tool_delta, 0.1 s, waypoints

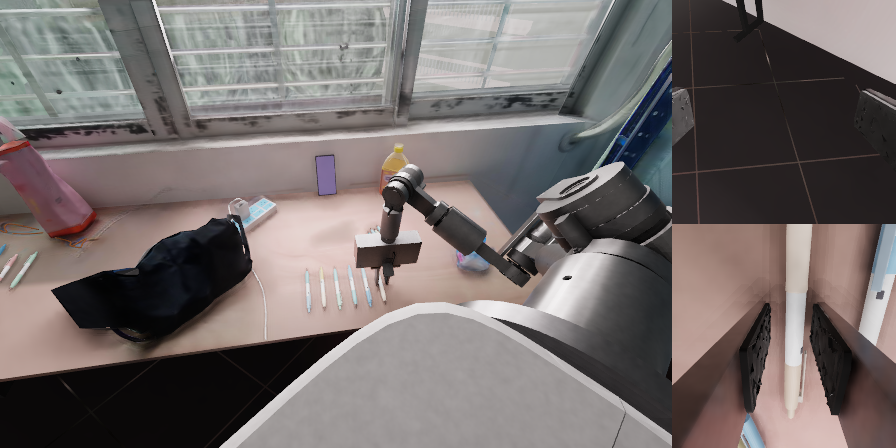R 131 761 558, 0 100 0, -99 0 -11, 21. L -686 827 57, -51 67 54, 73 1 68, 94. Base. Head -43 44. Camera 780, 0 69 72, 100 0 0

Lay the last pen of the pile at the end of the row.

R502502451499500501499 L500500500500500500500 B500500500 E502500
